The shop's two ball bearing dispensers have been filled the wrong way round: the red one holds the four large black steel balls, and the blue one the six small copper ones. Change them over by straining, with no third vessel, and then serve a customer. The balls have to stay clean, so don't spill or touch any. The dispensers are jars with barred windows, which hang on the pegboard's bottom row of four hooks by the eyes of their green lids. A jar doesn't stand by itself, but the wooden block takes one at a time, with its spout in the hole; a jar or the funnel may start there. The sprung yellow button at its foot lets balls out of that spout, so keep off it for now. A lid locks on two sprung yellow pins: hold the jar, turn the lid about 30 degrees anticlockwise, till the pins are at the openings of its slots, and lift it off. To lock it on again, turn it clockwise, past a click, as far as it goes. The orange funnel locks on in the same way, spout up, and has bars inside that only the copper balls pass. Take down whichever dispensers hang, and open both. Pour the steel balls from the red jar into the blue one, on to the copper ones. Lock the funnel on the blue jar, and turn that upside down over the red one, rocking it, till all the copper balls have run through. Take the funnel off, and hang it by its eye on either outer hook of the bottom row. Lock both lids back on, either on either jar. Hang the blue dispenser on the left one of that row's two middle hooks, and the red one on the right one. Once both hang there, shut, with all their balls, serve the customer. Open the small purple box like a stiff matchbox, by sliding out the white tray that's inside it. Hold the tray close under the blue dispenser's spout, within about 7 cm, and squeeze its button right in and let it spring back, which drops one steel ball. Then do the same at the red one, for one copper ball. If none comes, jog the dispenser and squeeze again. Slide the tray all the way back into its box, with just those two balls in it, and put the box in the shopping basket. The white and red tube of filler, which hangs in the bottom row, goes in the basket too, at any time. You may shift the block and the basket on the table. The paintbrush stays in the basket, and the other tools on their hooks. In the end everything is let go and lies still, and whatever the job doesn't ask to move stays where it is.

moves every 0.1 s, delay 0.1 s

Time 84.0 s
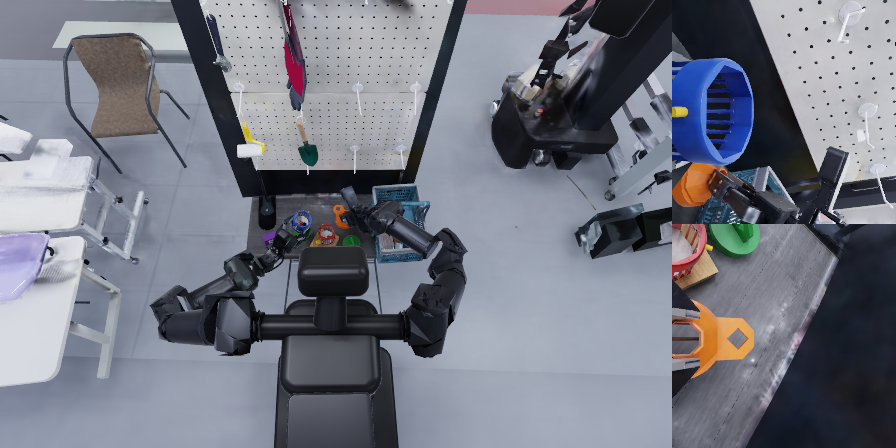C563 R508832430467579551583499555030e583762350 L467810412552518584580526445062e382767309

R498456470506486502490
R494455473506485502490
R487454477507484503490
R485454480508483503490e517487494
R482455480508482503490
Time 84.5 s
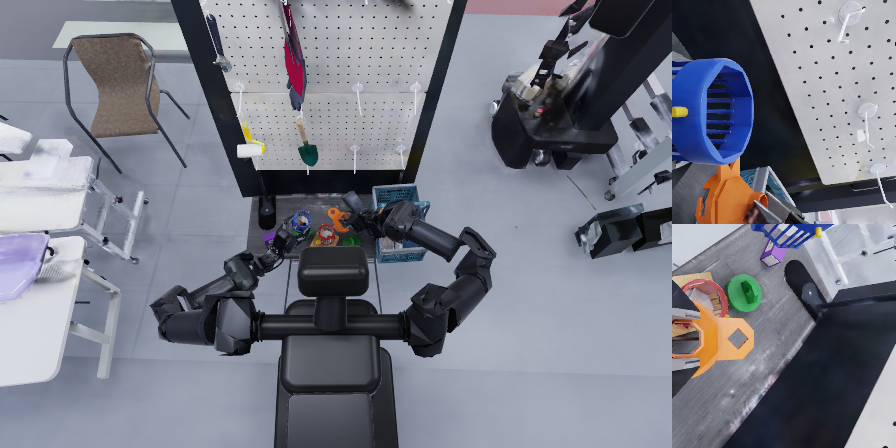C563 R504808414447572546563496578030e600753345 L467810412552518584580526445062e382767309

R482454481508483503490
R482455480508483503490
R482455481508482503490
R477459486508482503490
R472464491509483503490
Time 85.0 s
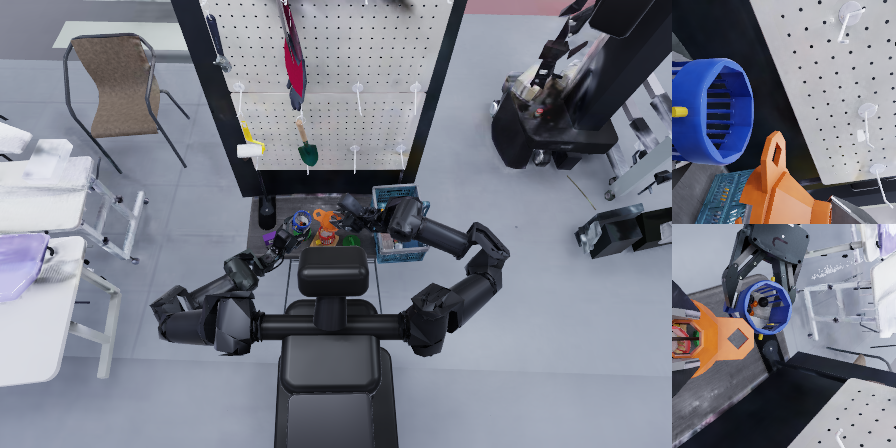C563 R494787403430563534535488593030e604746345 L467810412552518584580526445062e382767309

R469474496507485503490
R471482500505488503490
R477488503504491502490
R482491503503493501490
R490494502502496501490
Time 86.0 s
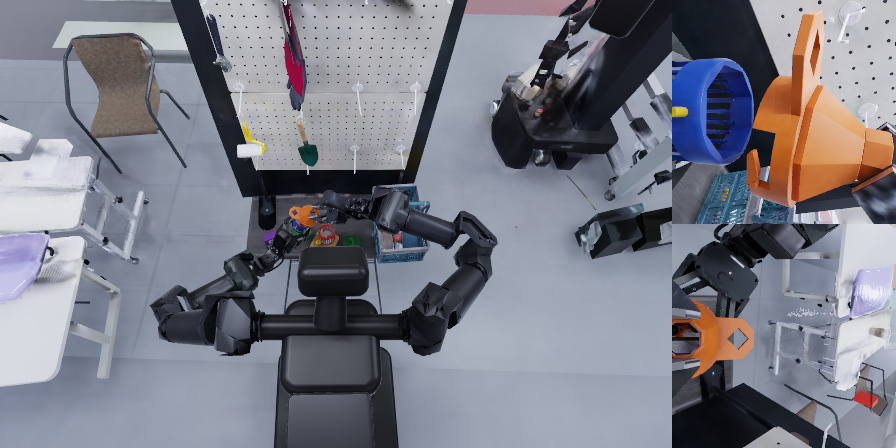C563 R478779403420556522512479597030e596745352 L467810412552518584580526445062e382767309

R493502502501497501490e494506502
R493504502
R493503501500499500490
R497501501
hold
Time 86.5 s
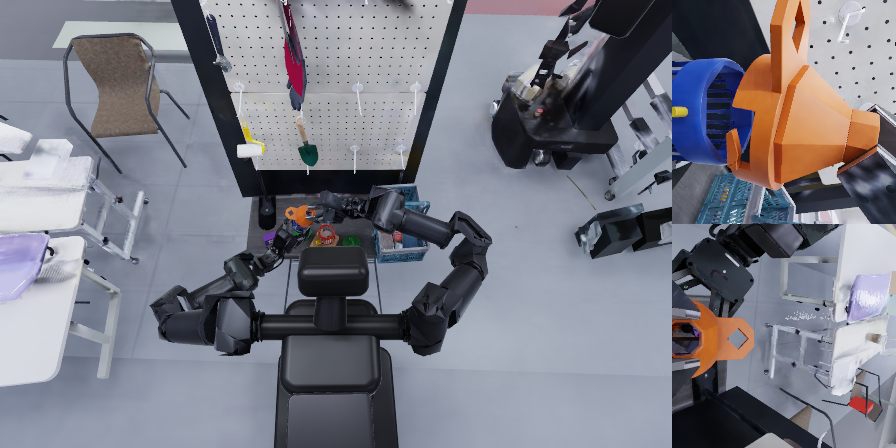C563 R475780403419555520509478597030e594746353 L467810412552518584580526445062e382767309

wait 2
R499502501
R499504500500500501490
R498506499
R499509499
R498508501500500501490
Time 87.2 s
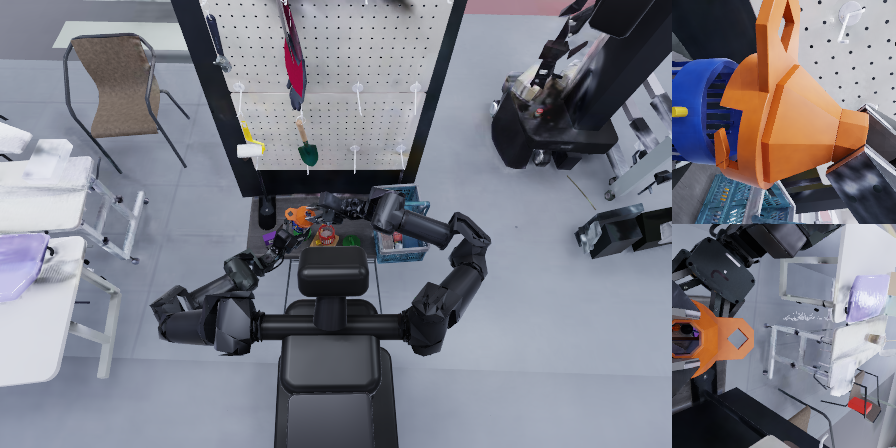C563 R475782403419555520509478597030e594747353 L467810412552518584580526445062e382767309

R497507501
R495505501498500500490
R494503502498500499490
R494500504496500495490
R494500504494500492490
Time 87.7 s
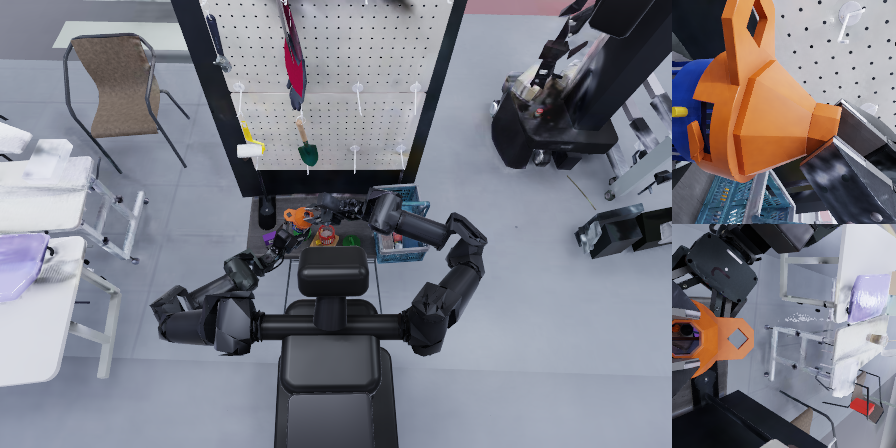C563 R473785404420556518509481598030e591748354 L467810412551518584580526445062e382767309

R493499504495499492490
R494501504495499493490
R497501502498500496490
R498500501
hold
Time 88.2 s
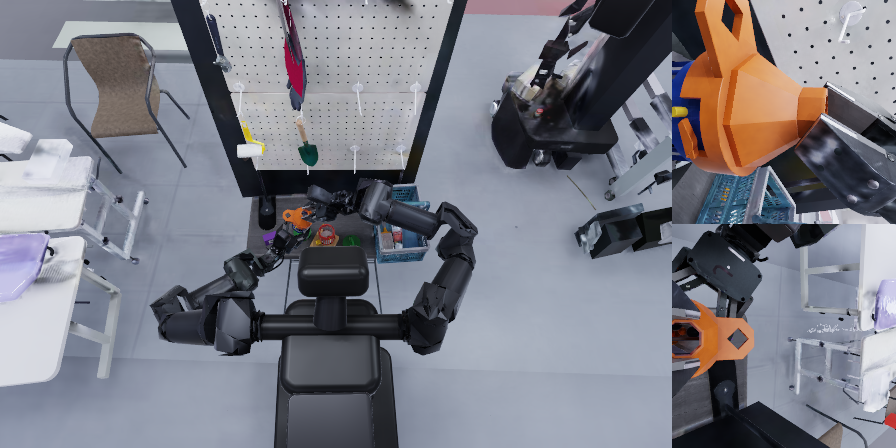C563 R471786406426566514507487599030e584744359 L467810412551518584580526445062e382767309

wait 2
R499502500
R499504501
R499505501
R498506501500500499490
R498504500499503500490
R499502500498506501490
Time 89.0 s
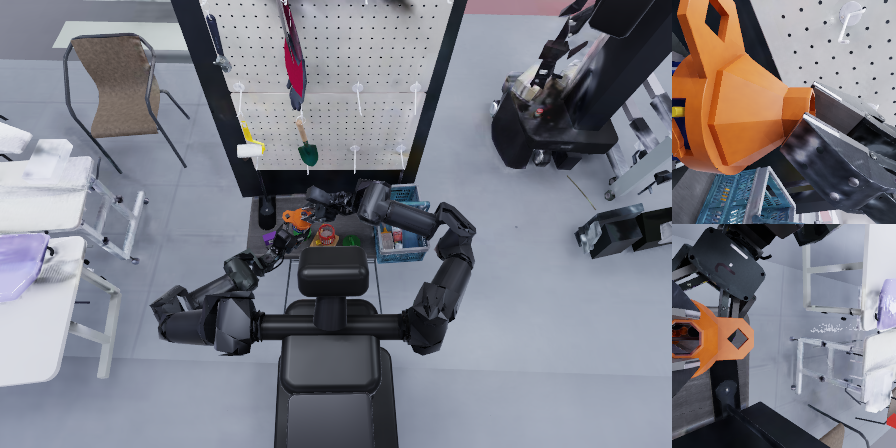C563 R470787406427567515507487599030e584745359 L467810412551519584580526445062e382767309

R500501500497511502490
R499500499496515502490
R499500499496517503490
R499500499496518503490
R499500499496518503490
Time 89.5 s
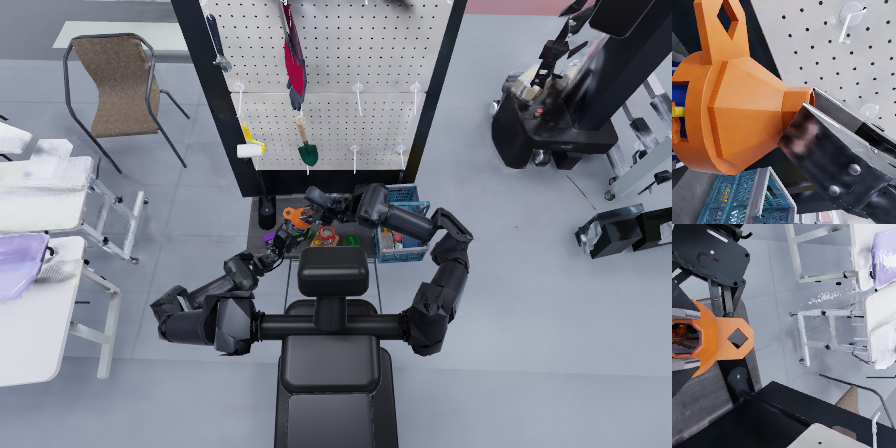C563 R470788406431566531535494593030e581753357 L466810412551519584580526445062e382767309

R499499499496517503490
R499500500495518504490
R499500500495518504490e483528488
R499501500497510502490
R498500500499503502490
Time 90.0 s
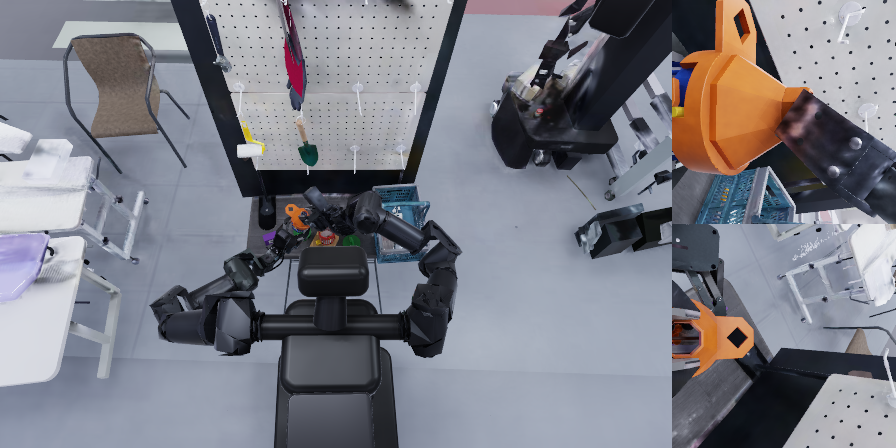C563 R470787406439565544559501581030e576762353 L467810412552518584580526445062e382767309

hold
hold
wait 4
R499500499500500500521
R499500499500500500521
R500500499500499500518
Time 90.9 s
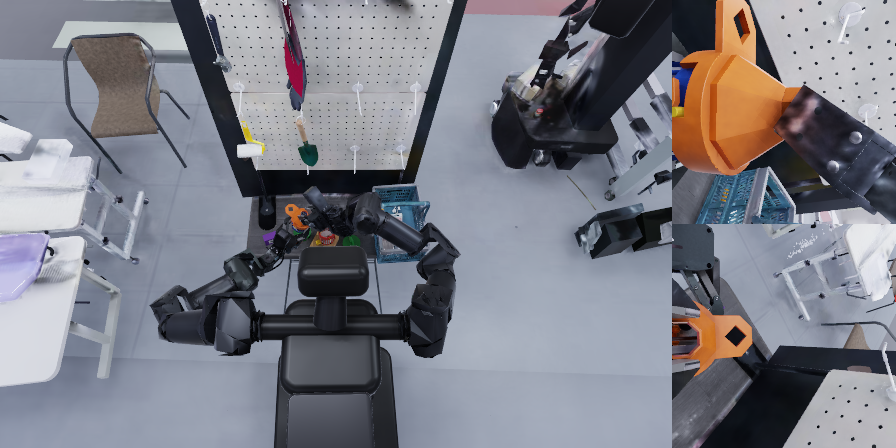C563 R469787406438565545561502580046e575764352 L467809412552518584580526445062e382767309

R502501500500500499505 L498502501
R503501501 L498502501
R502501500 L498501501
R502502501
R502502501
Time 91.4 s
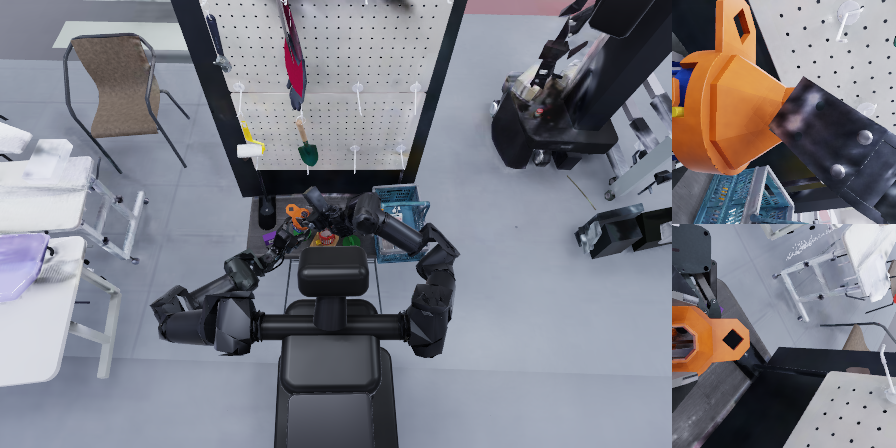C563 R469787406438564545561502580050e575764352 L467809412552518584580526445062e382767310

R502502501
R508496496
R514490492
R519481489 L499502502502500501490
R523478486 L499504504504500503490
R523478487 L501505504503500504490
R514488494 L502508508506501507490
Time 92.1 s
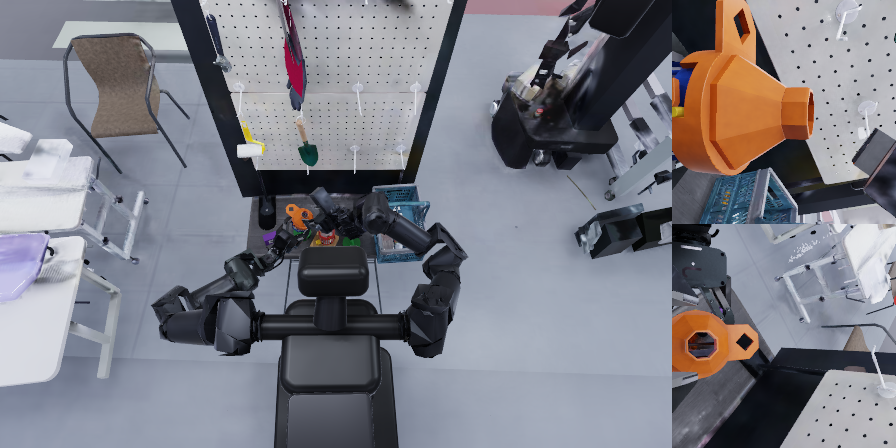C563 R477779400438565545560503580050e579763351 L467810413551517584579530446062e383768310

R505497499 L502511513510501511490
R502501500 L501514514511501513490
R502501500 L501515515511501514490
R502501500 L501515516511500514490
R502501500 L502515515511500514490
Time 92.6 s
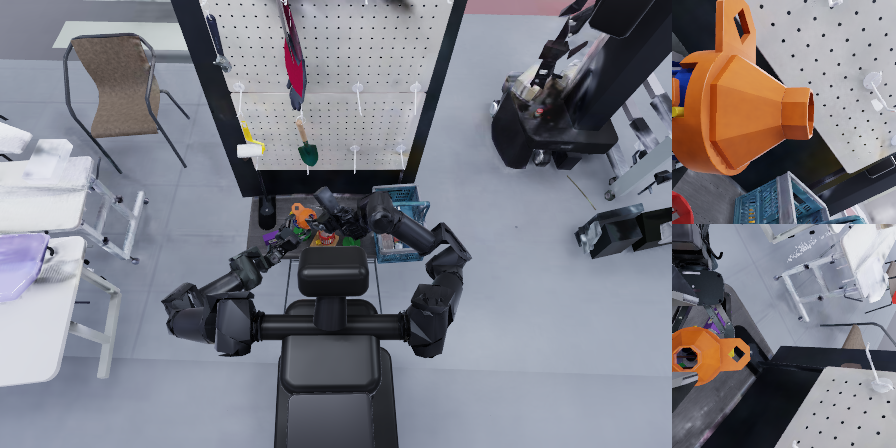C563 R478777399439565545561502579050e582762351 L468816419550513586567556452062e388772314

R502501500 L501515515511501514490
L501515515511501513490
L501514516512501513490
L502515515512501514490
L501515516511501514490
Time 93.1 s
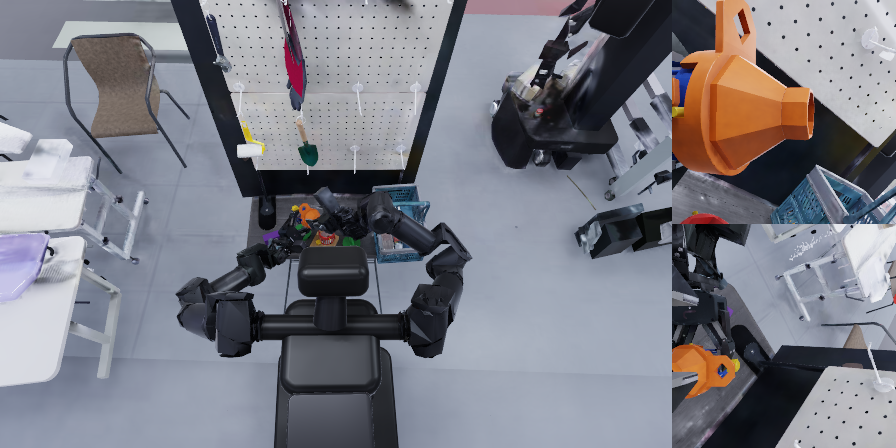C563 R479778399439565545561502580050e582762351 L469823427550507587548581466062e395776321

L501515516511501514490
L500509510506500508490
L500508508505500507490
L501509509508500509490
L502509509507500508490
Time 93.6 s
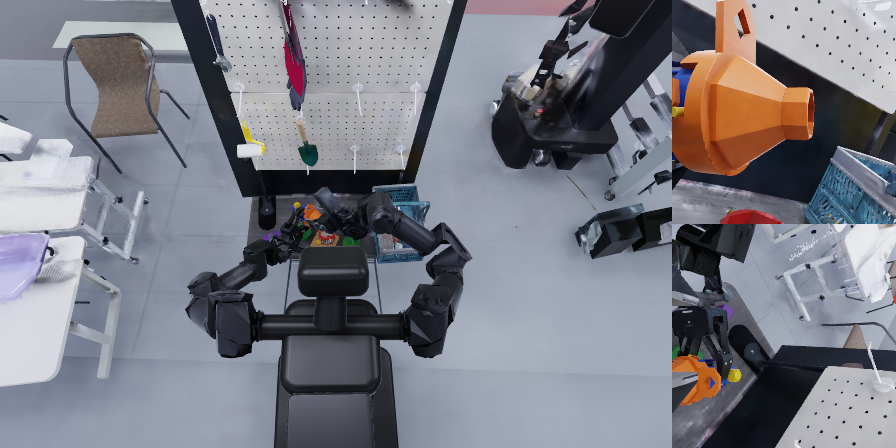C563 R479778399439565545561502580050e582762351 L469829433550503587529594480062e402777327

L500506505503500504490
L499505505503500504490
L501505505505501505490
L502505505505501505490
L500505506504500505490
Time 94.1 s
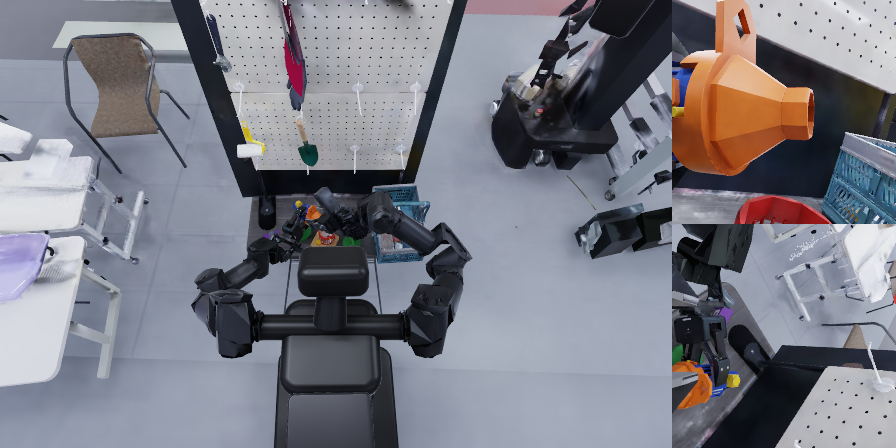C563 R479778399439565545561502580050e582762351 L469831436551501586520597487062e406778330

L500505506504500505490
L501504505503500504490
L500503502
L500500501
L501500500
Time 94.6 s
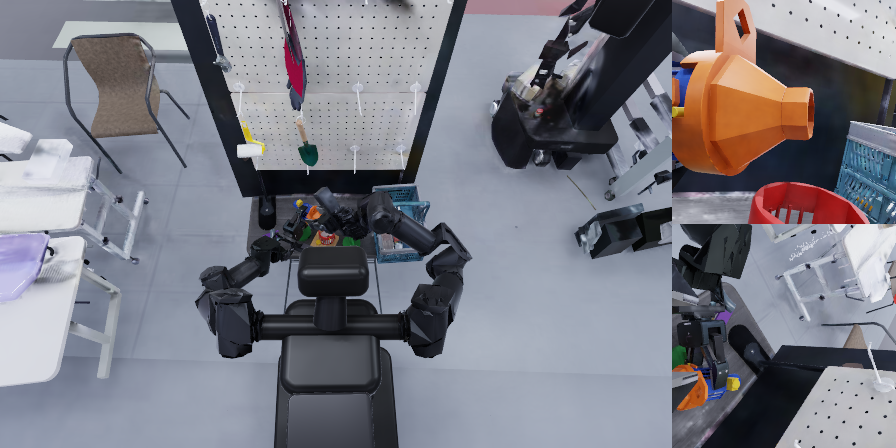C563 R479778399439565545561502580050e582762351 L469833437551501586515598490062e409778332

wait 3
L501500500502500503490
L500500500504500505490
L500499501507500510490
L500500501509500514490
L502496500510500515490
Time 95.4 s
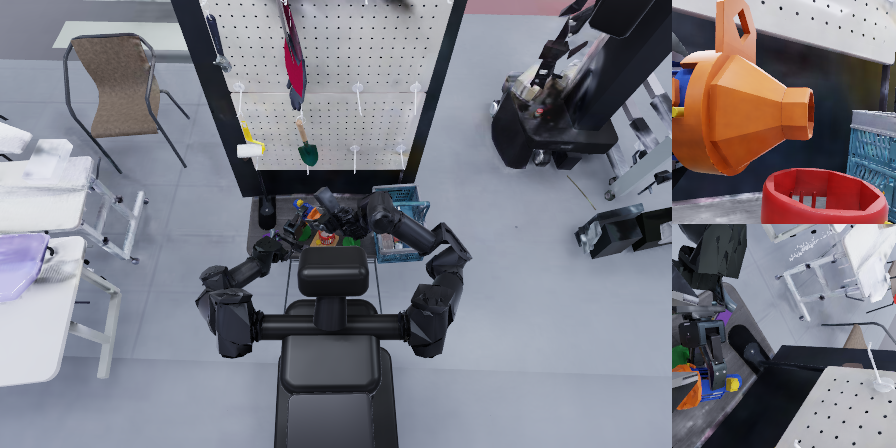C563 R479778399439565545561502580050e582762351 L469833438551500586500600500062e408778332

L501494499510500516490
L502491498510500516490
L503490498510500516490
L505489496510500516490
L505488496510500516490
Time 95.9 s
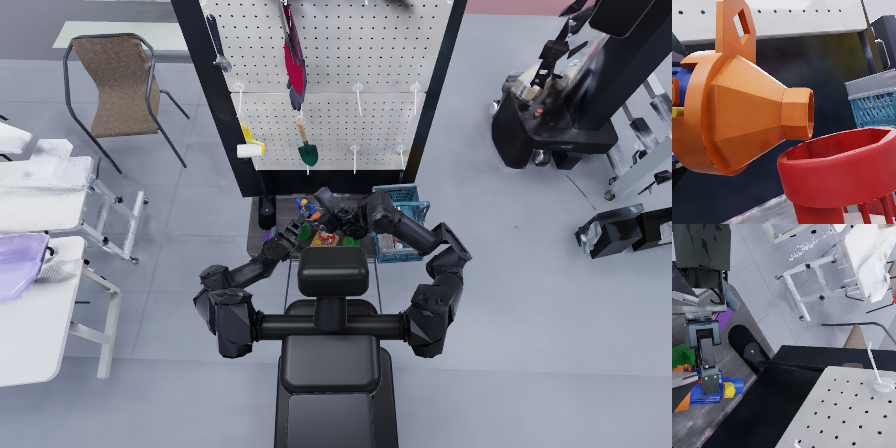C563 R479778399439565545561502580050e582762351 L471829437551500586469593518062e407777332

L506489495510500516490
L507489495510500516490
L508491494510500516490
L508491495510500516490
L509492494509500516490
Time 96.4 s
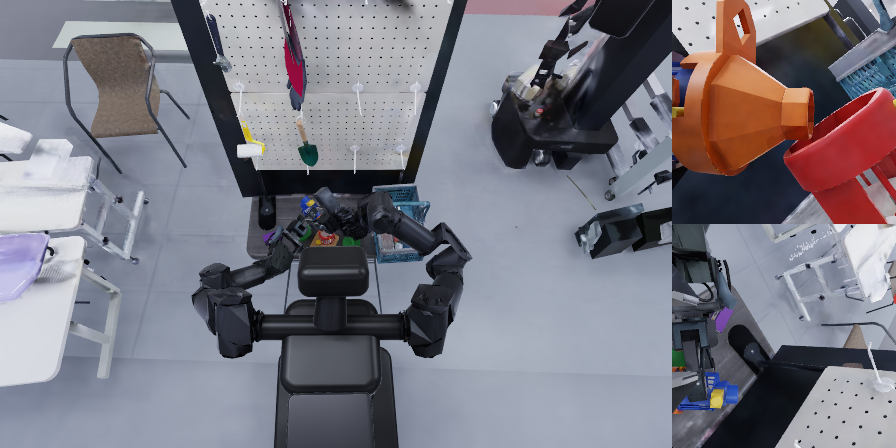C563 R479778399439565545561502580050e582762351 L475824434551500586443575533062e406776333

L509491493510500516490
L510492493510500516490
L510494493510500516490
L513494492511500515490e504501502
L513496492510500516490e504501502
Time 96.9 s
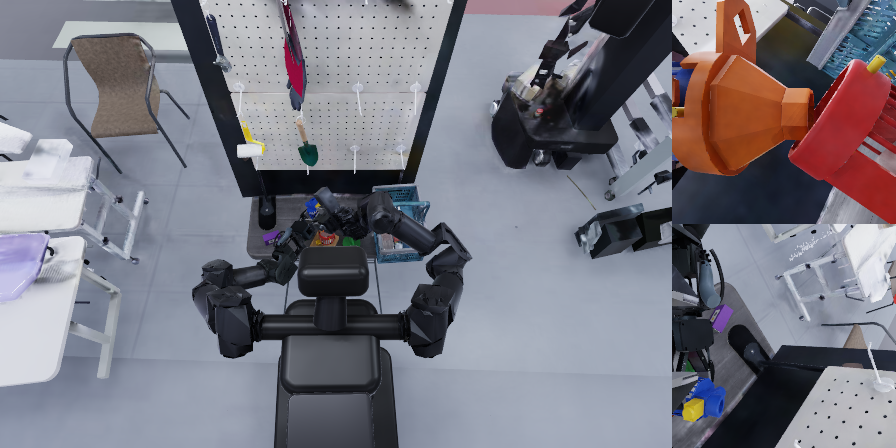C563 R479778399439565545561502580050e582762351 L482820430551500586424547545062e406774336

L512498492509499516490
L512497492510500515490
L514496492510500515490
L513496492510500516490
L515496492510500516490
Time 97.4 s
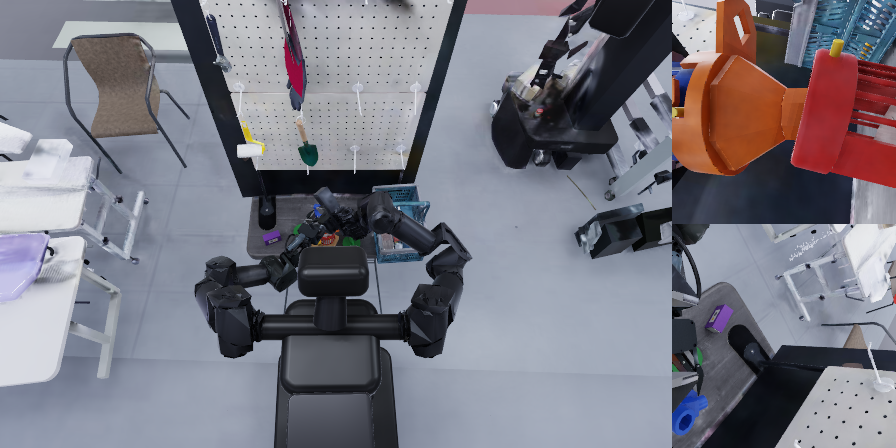C563 R479778399439565545561502580050e582762351 L489819426551500586414513550062e408773338

L515497492510500516490
L516498491510501515490
L515499492510500515490
L510500495507500510490
L505499497503501504490
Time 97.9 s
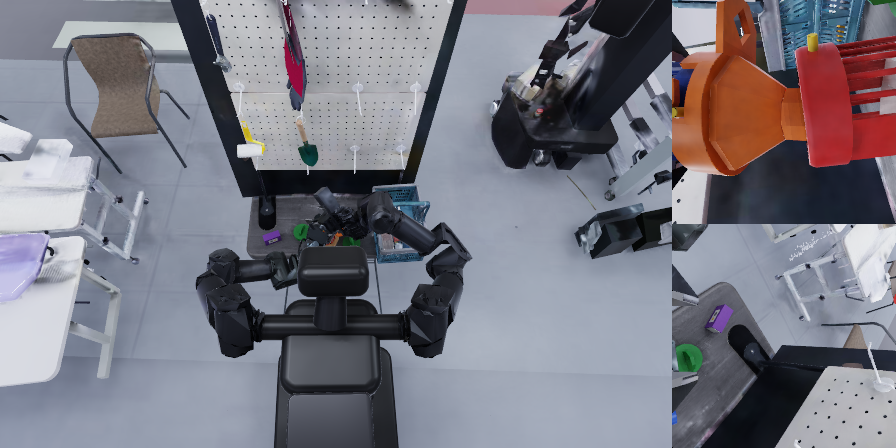C563 R479778399439565545561502580050e582762351 L495819422550500586415483550062e409771342

L495499503497500495490
L489497507492499487490
L482499510491498485490
L482501510491499484490
L484502508493499487490
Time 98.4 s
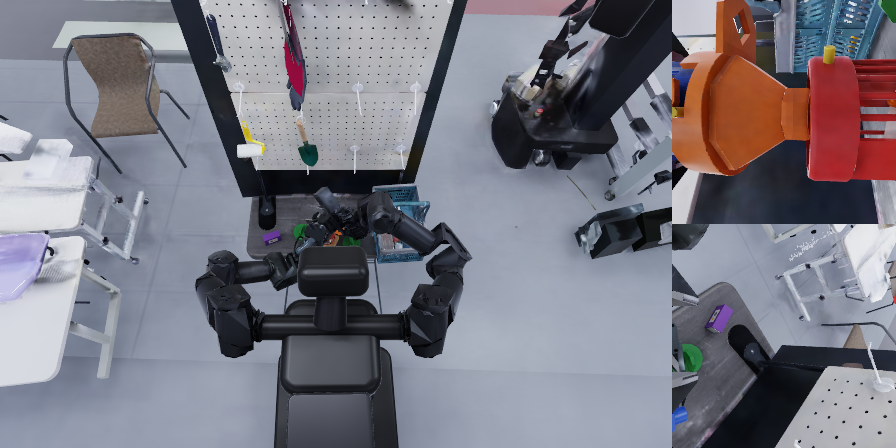C563 R479778399439565545561502580050e582762351 L492818425551500586414506551062e408772341

L487501507494499491490
L496500501500499500490
L505497496506499508490
L512499493508500513490
L515498492510500515490
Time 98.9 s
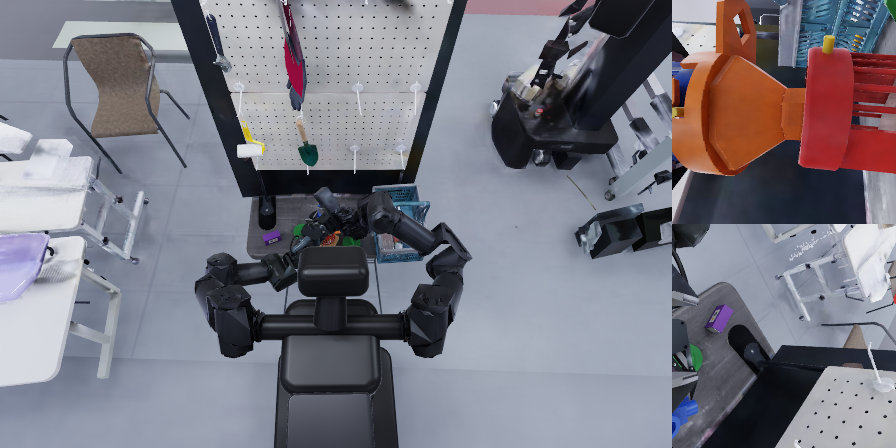C563 R479778399439565545561502580050e582762351 L492818424550500586414500550062e408772340

L513499493509500513490e502498503
L510500494506501510490e501500501
L500499500500500500490
L492497505495499491490
L486499508493498488490
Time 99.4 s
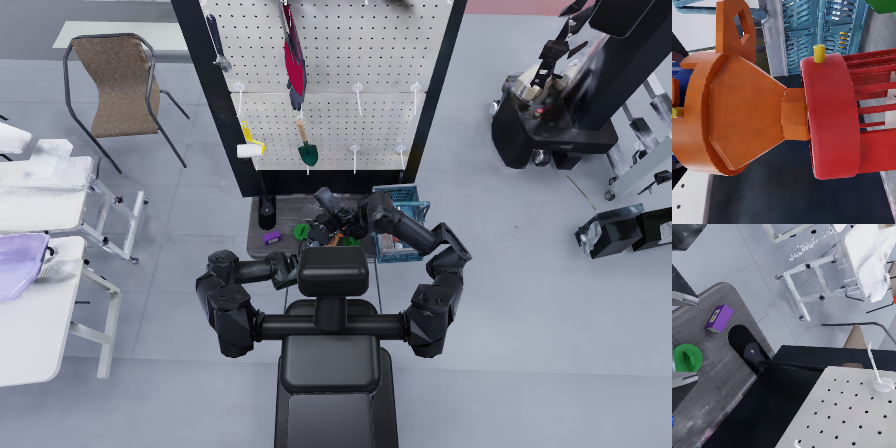C563 R479778399439565545561502580050e582762351 L496818422552500586415488551062e408771341

L486501508493499488490
L487501507494499490490
L491500504497499495490
L493500503498499496490
L492500504497499494490
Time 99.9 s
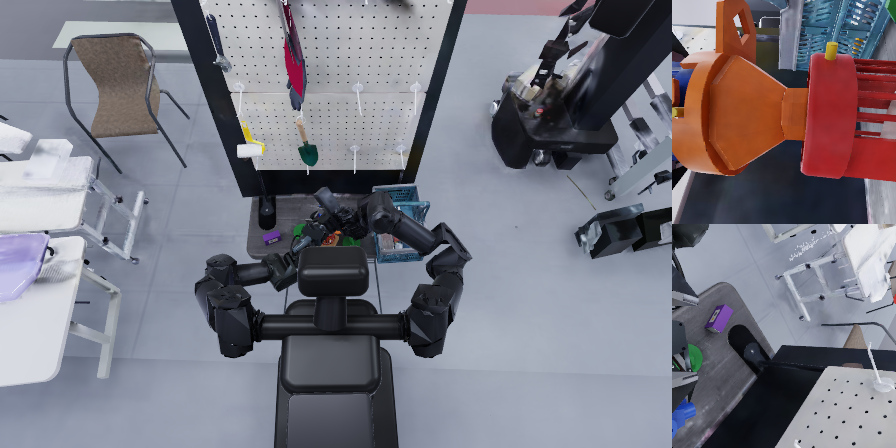C563 R479778399439565545561502580050e582762351 L491818425551500586414508551062e408773338

L491501505496499493490
L491501505496500493490
L491501504497499494490
L492501503498499497490
L496500501
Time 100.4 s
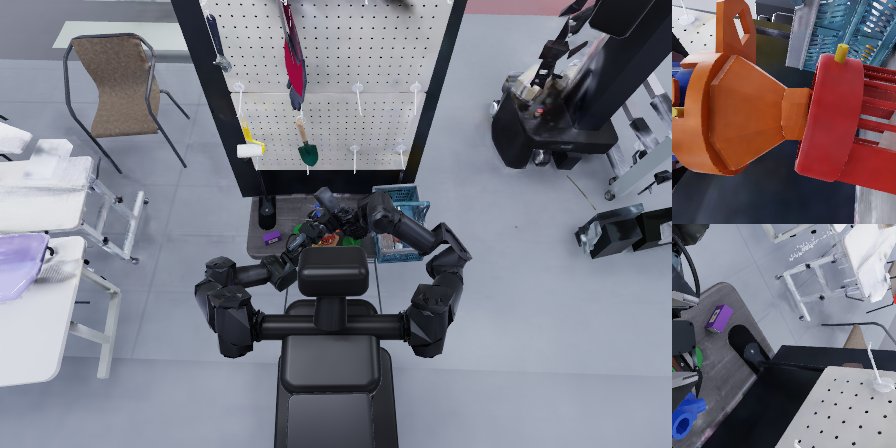C563 R479778399439565545561502580050e582762351 L488818427551500586416520550062e407774337

L497499501
L498499501
L498499502
L498499502
L498499502
L498499502
L498499502
hold
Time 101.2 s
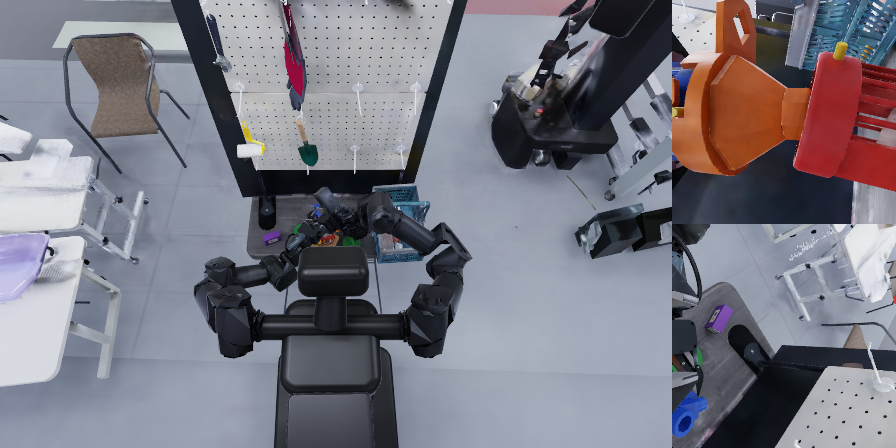C563 R479778399439565545561502580050e582762351 L488819427551500586416521550062e407774337

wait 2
L497500502499500497490
L494501503497500494490
L490504505493499489490
L488505506491499485490
L486504507490500485490
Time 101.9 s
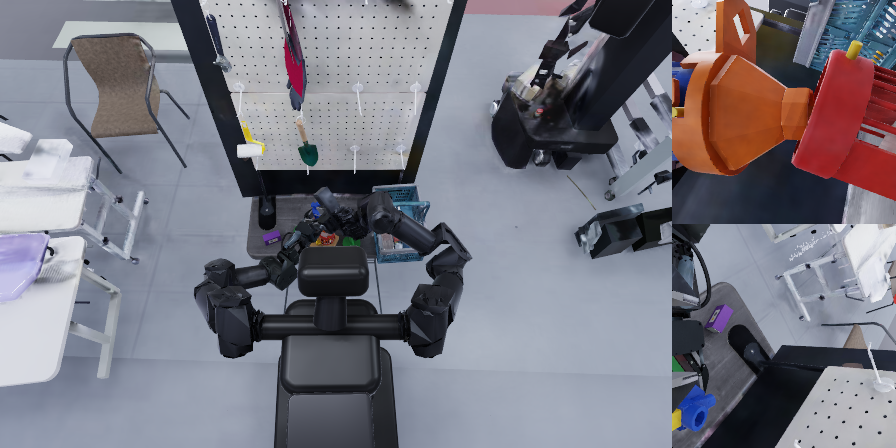C563 R479778399439565545561502580050e582762351 L484819429550499586420538547062e407775335

L486505507490500485490
L486505507490500484490
L488506506490500483490
L488507506490500484490
L489508506490500484490
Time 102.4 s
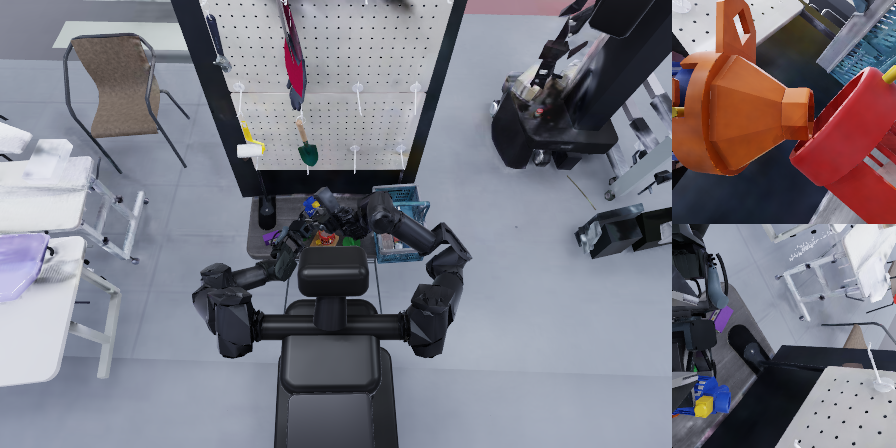C563 R479778399439565545561502580050e582762351 L478821433551500586435566538062e406776333

L489509505490500484490
L489510505490500484490
L491511504490500484490
L492511504490500484490
L495511503490500484490
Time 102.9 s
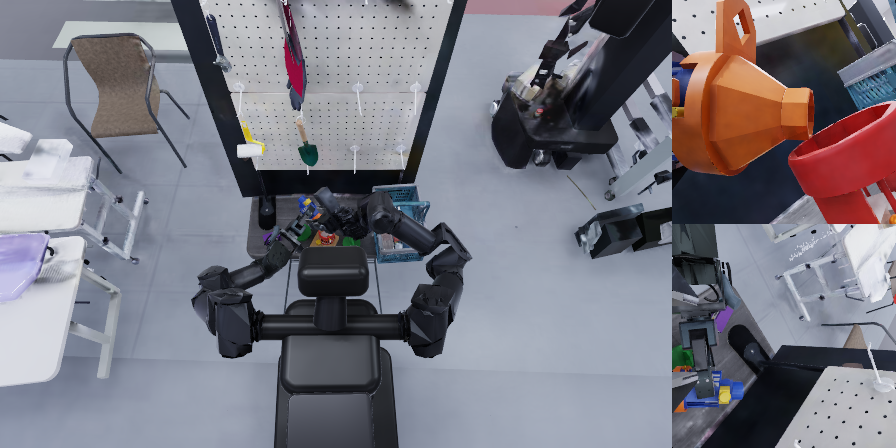C563 R479778399439565545561502580050e582762351 L472827436550500586462590523062e406777331

L495511503490500484490
L496511502490501484490
L497510501490501484490
L498506501490500484490
L500503500490500484490
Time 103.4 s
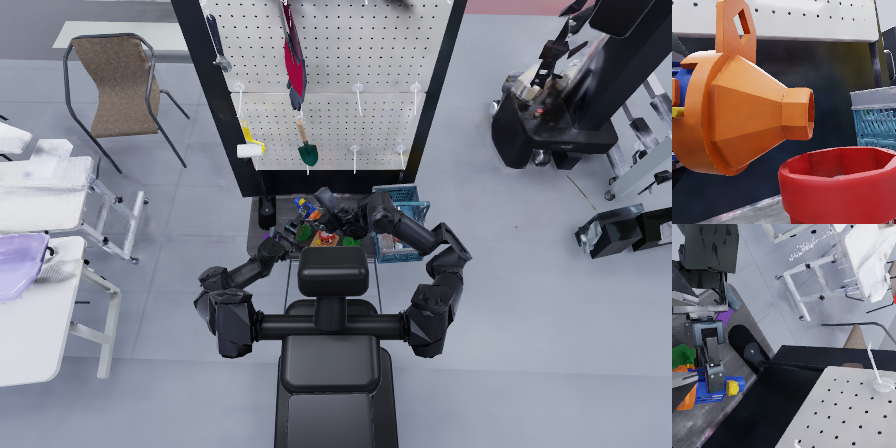C563 R479778399439565545561502580050e582762351 L469831438550500586491599505062e407778331

L500499497489500483490
L500497494489500484490
L499493489489500485490
L499489485488500484490
L500487483488500484490
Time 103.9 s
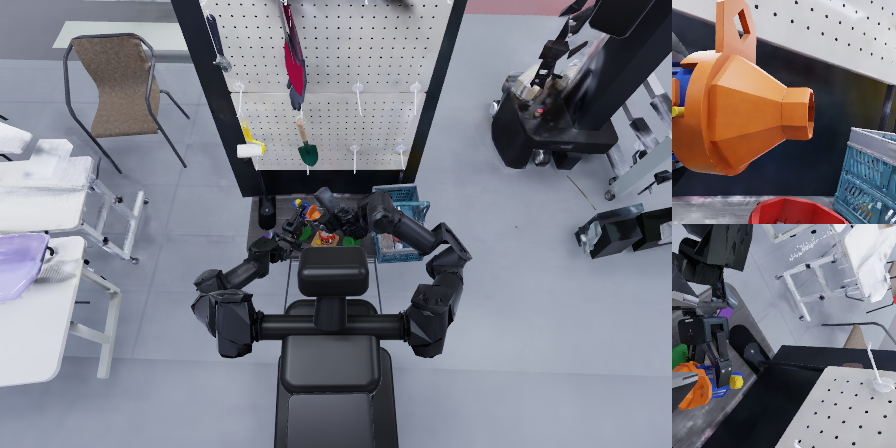C563 R479778399439565545561502580050e582762351 L468829435549503587521597485062e404778327

L501486483489500485490
L502486482488500485490
L502486482488499484490
L501485482489499484490
L501486482489500484490
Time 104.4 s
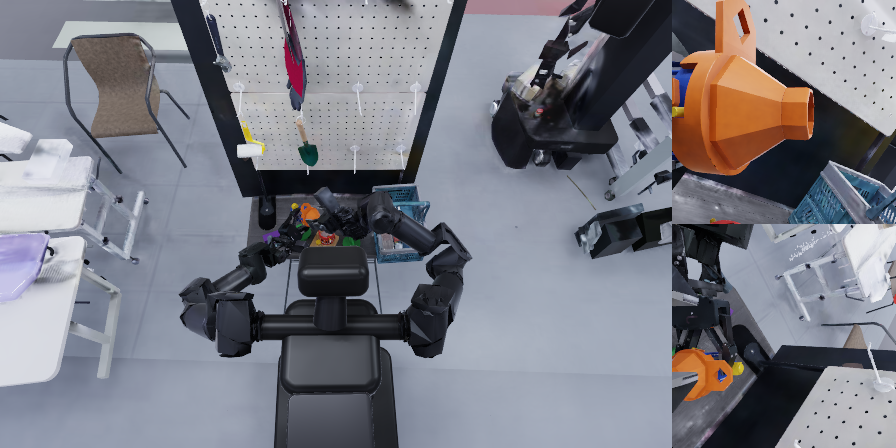C563 R479778399439565545561502580050e582762351 L468823428548508587545583468062e396777320

L501486483488500485490
L501486483488500485490
R500499500499499499500 L501485483489500484490e490498483
R501497500498498497500 L501485483489500484490e491497483
R500497502 L501490489494500491490
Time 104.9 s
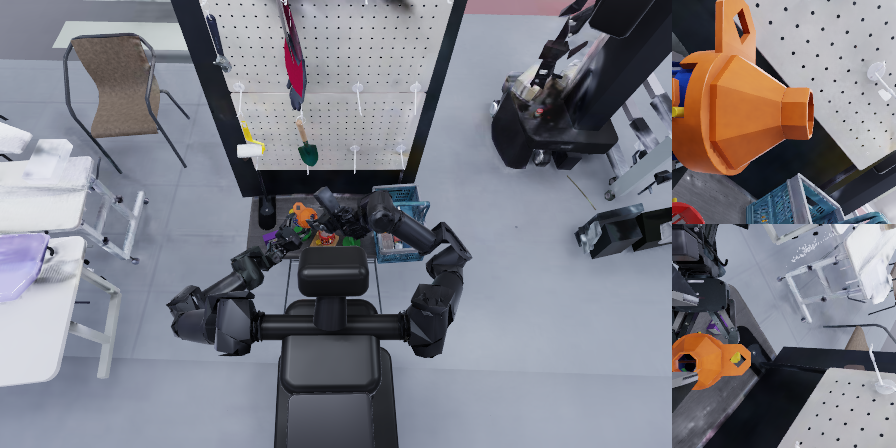C563 R479777399439566544560502580050e581761352 L467817420549513586567558453062e390775313

R499496503499499497500 L501491490495500493490
R500497501497499496500 L501492489492500490490
R500495502498499496500 L501491489493500490490
R500497502e502487508 L501493493497500494490
R499498501499499498500e502485508 L502494493498501496490
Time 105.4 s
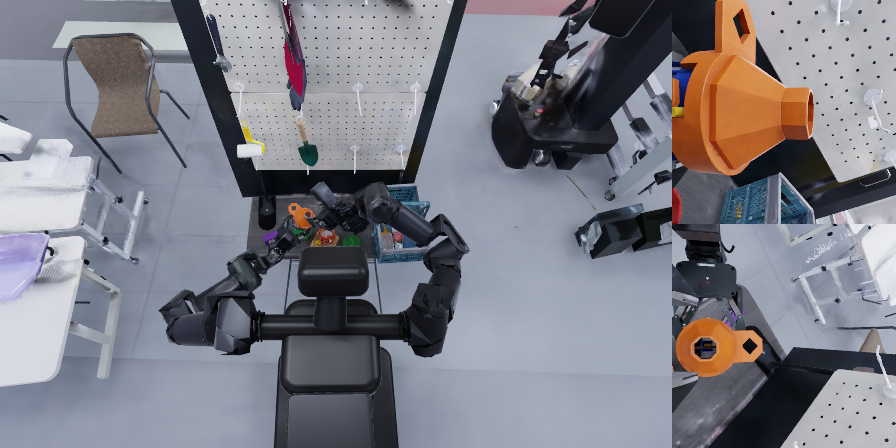C563 R479775400442571540558501581050e579756356 L467813416550515585575541448062e387773308

R501498502498499497500 L501494493496501495490
R501497503498499496500 L501493493496500494490
R500496502499499496500 L501493493496500494490
R500496501499499496500 L501494492496500493490
R500498501499499497500e501485507 L501495495497500495490
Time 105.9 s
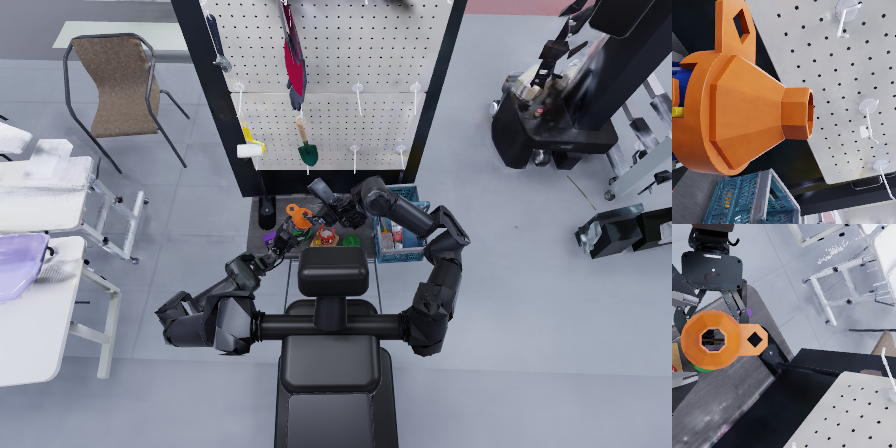C563 R480774400446575537557500582050e578750359 L467811413551516584579530446062e385771307

Re503489504 L501497496
L501497498
L501499498
L501499499
L501498499
L501498499
L502498499
L502498498
L502498499
L501498499
L501499499
L501499499
L501498499
L502498499
L502498499
R497504501 L502498499
R494509503 L502498499
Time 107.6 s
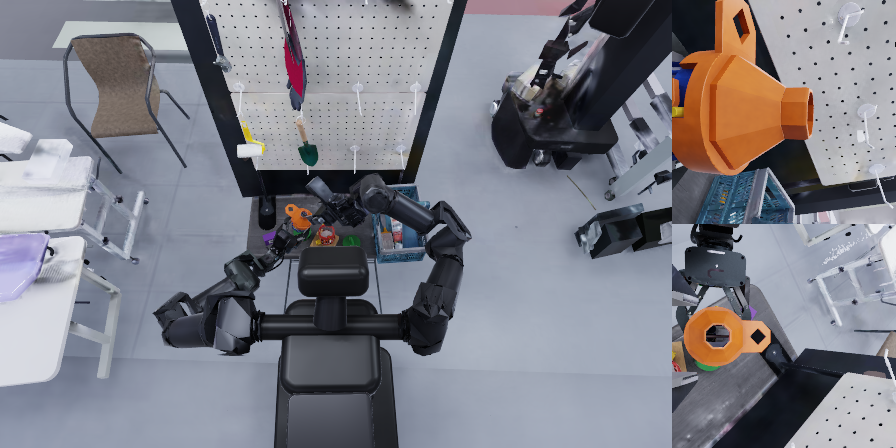C563 R480774401447576537557499582050e578748361 L466810412552517584580527446062e385771306

R488517505 L502498498
R486521505 L501498499
R488518503
R490515503
R491513503e496500501
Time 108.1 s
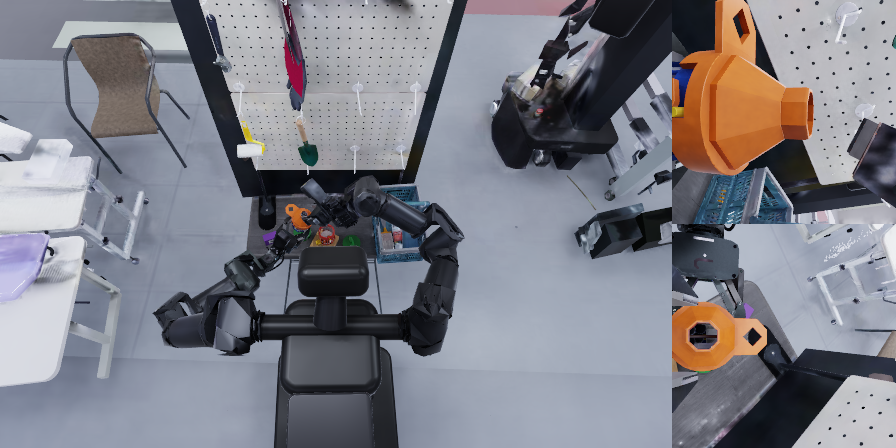C563 R474782404447576537557499582050e574750361 L467810412552516584580527446062e385771306

R492511502e497499501
R495508503
R495506503
R495506502
R495507501
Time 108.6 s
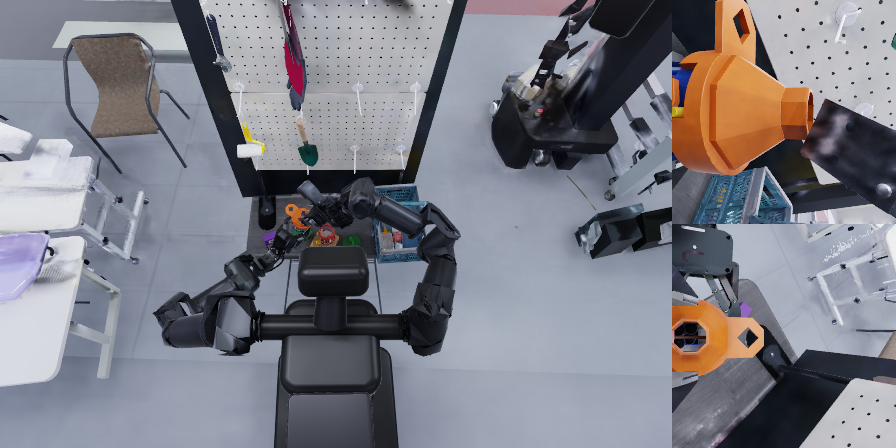C563 R472786406447576537557499582050e572751361 L467810412552516584580527446062e385771306

R495507501
R496506501
R497503500499500500460
R498502499499500500460
R499501499500500500463
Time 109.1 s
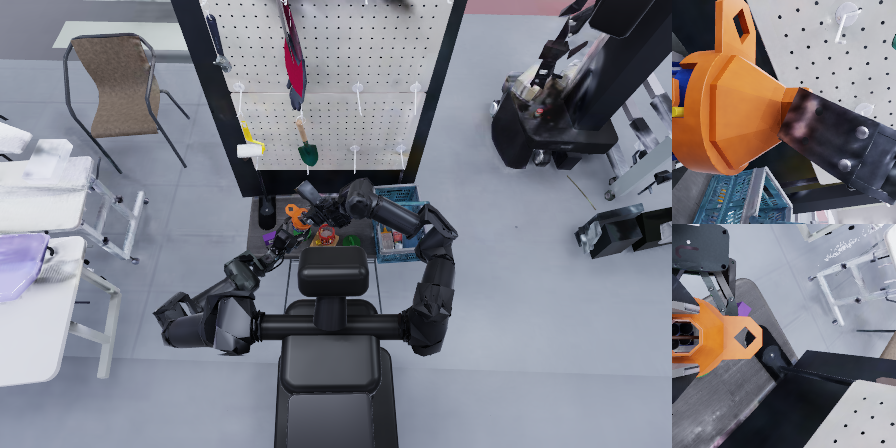C563 R470788406447577536557500582034e571751361 L467810412552516584580526446062e385771306

R500501500500500500472
R500501500500500500472
R500501500500500500472
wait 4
R500501499501498500490
R500500500502495499490
R500500499503490498490
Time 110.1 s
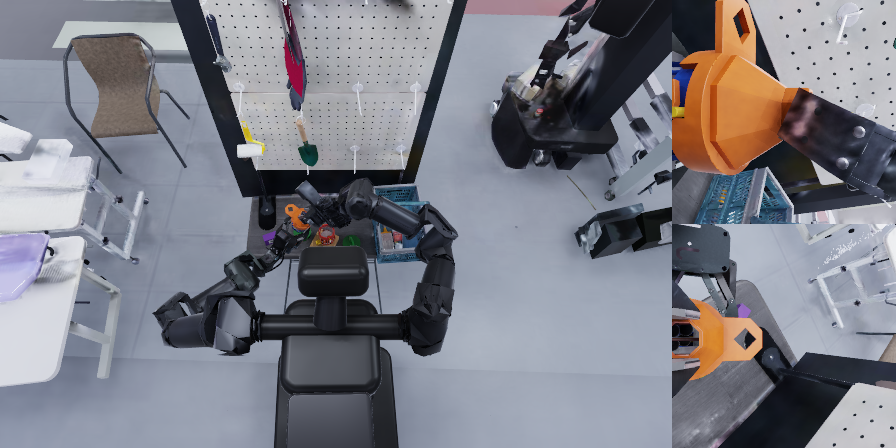C563 R470788406446576535554500584030e572750362 L466810412552517584580527446062e385771306

R501499500503485497490
R501499500504484496490 L502499499
R501499500504484496490 L502499499
R500499499504483497490
R501500499504483497490
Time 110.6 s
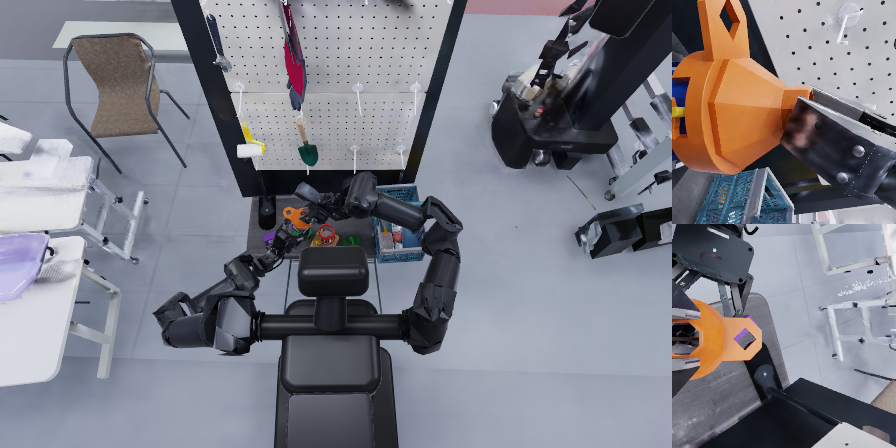C563 R470788406441577524530493595030e574743364 L466810412552517584580527446062e385771306

R501500499505483497490
R501500500505483496490
R501498499503490497490
R502495500
R503490499
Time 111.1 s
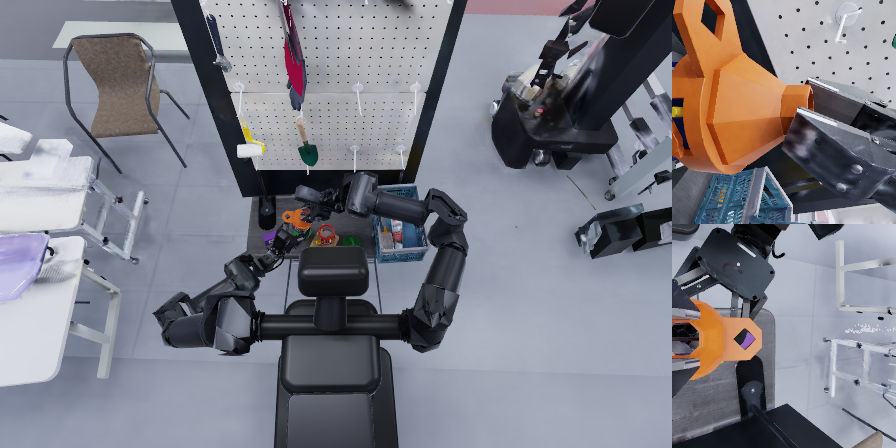C563 R470787406440578514506486599030e577734366 L467809412552516584580526446062e385771306

R503485498
R504474497 L498502501
R505467496 L498502501
R508477499503502503490 L498502501
R511490503505505505490 L498501501
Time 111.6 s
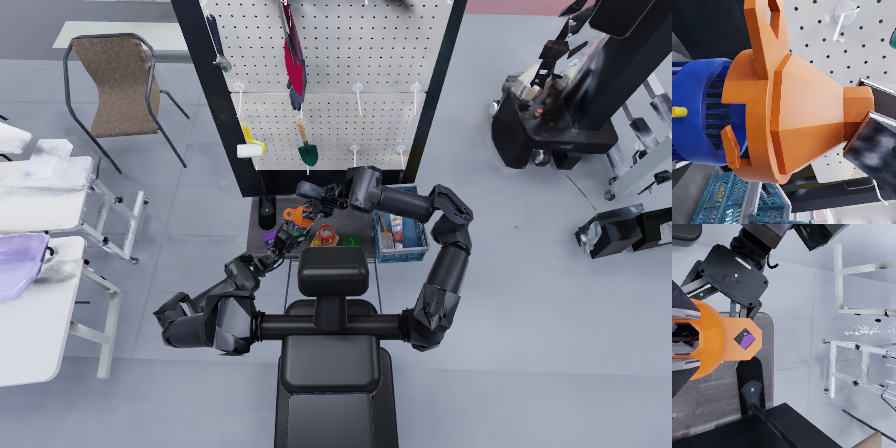C563 R473778404440578515506486599030e580732365 L467809412552516584579526445062e385771306

R521502502506509507490 L498501501
R526502502508511510490
R530504501508512511490e539530468
R530504501509512511490e537528464
R530504500509512512490
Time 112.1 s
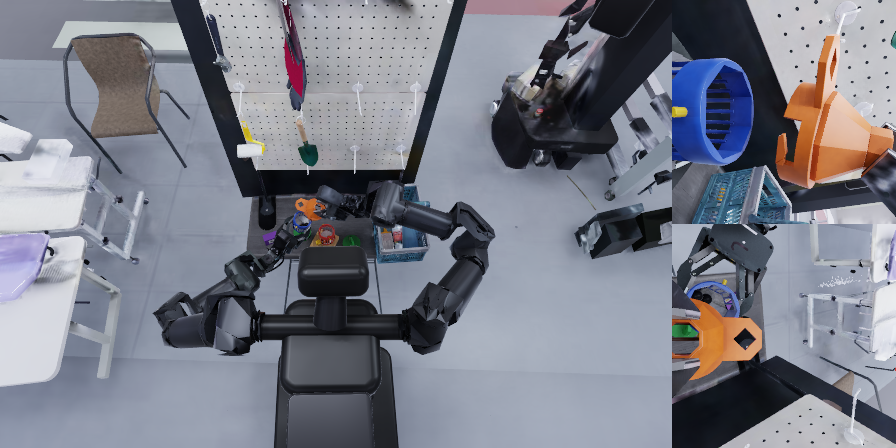C563 R486777408433562541530473591030e597741353 L467810412552516584579526445062e385771306

R531505501509512512490
R532506501508513511490
R532507500508513511490
R531505501509512511490
R532507501508512510490
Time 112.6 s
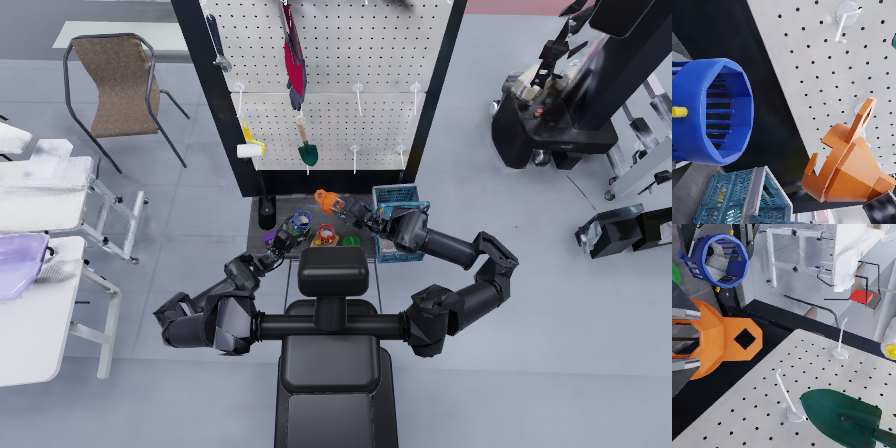C563 R502778411434537566557467575030e611748334 L467810412552516584580526445062e385771306

R531507501508513511490
R531508500508513511490
R532511500507512510490
R532510502508512510490
R532509503508513511490
